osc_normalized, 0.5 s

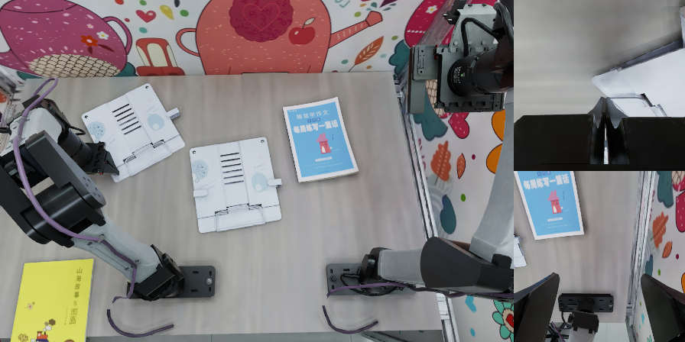R 276 -278 319, 48 1 -88, 1 -100 0, 87. L 268 398 34, -5 -1 -100, 100 -4 -5, 0. Camera -23 28 810, 35 0 -94, -2 -100 -1

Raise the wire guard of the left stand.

[0.000, 0.000, 0.000, 0.000, 0.000, 0.000, -1.00, 0.257, -0.230, 0.131, -0.016, 0.053, 0.499, 0.68]
